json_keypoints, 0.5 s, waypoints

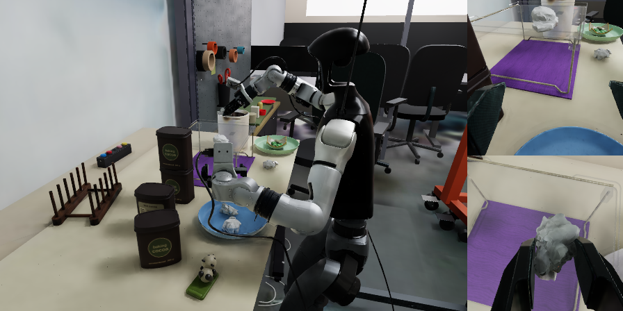R 407 -216 204, 75 24 -62, 31 -95 1, 29. L 286 108 140, 33 -93 -16, -94 -33 0, 85. Camera -10 859 506, 31 -87 -38, -94 -34 0
{"right": {"points": [317.2, -244.5, 277.9, 399.4, -192.2, 203.6, 414.9, -238.8, 204.2]}, "left": {"points": [247.3, 220.2, 159.5, 237.0, 91.2, 139.5, 335.8, 125.7, 139.9]}}

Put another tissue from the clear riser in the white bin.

{"right": {"points": [329.6, -339.9, 281.0, 432.1, -336.1, 217.9, 431.0, -356.0, 218.0]}, "left": {"points": [247.3, 220.2, 159.6, 237.0, 91.3, 139.6, 335.8, 125.8, 140.1]}}
